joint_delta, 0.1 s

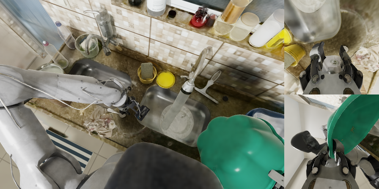R joints 21 24 9 -116 87 6 74, 262 -286 425, 27 96 -2, 24 -9 -97, 6. L joints -51 -46 62 -120 29 -29 -19, 344 176 75, 9 -28 -96, -96 24 -16, 45. Camera 175 41 872, 32 14 -94, 41 -91 0

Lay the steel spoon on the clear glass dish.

R500500500500500500500494 L479523523482425508437501
